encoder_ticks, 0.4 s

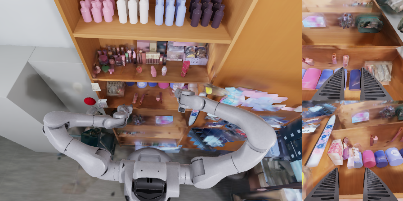R joints 96 -46 -150 -134 -9 6 56, 532 -196 325, 64 -10 -76, 14 99 -1, 68. L joints -58 64 153 -146 61 12 -61, 527 194 123, 71 0 -70, 0 100 0, 44. Camera -119 4 1270, 52 1 -85, 4 -100 2
3144,1528,345,524,1951,2117,2687,68,1391,2774,3793,387,2739,2181,1356,44

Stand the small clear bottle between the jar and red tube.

2959,1624,314,526,1865,1851,2683,69,1391,2774,3793,387,2739,2181,1356,45
